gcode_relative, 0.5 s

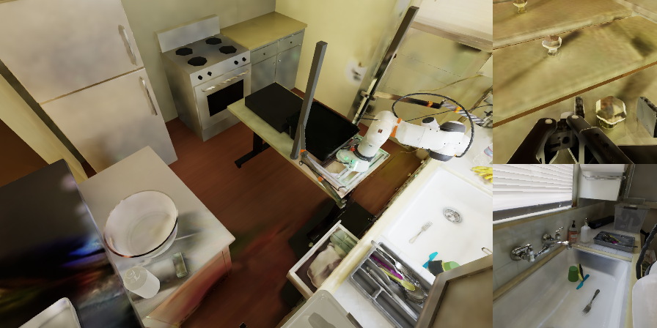R 257 657 30, 41 42 -81, -2 89 46, 58. Camera 283 -1214 1348, -49 39 -78, 63 78 0

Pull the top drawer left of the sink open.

G91 G1 X0.4 Y0.1 Z-0.7 A-0.1 B0.1 C0.0 S53.5
